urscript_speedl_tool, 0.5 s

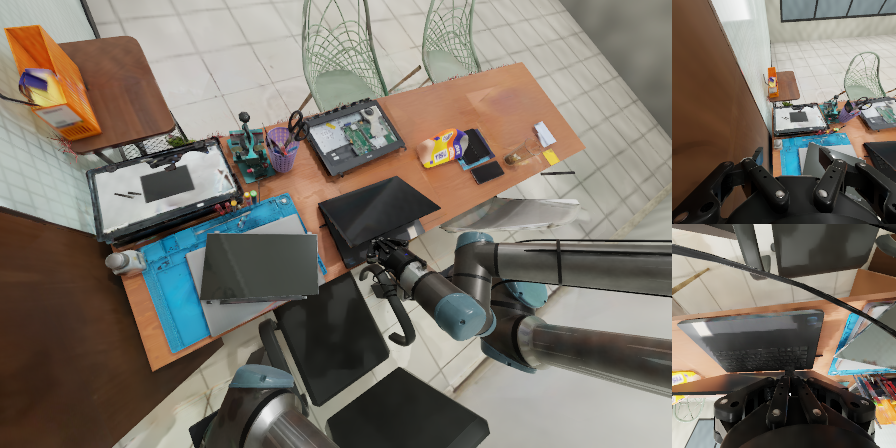R 246 597 145, -21 75 63, -95 0 -33, 0. L -284 254 -19, -23 83 51, 93 3 37, 88. Camera 716, 21 93 28, 98 -22 0

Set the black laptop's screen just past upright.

speedl(in_tool([-0.183, 0.011, 0.012, -0.04, 0.16, -0.05]), a=5) # right
rq_move(255) # right
speedl(in_tool([0.000, 0.000, 0.000, 0.00, 0.00, 0.00]), a=5) # left
rq_move(0) # left
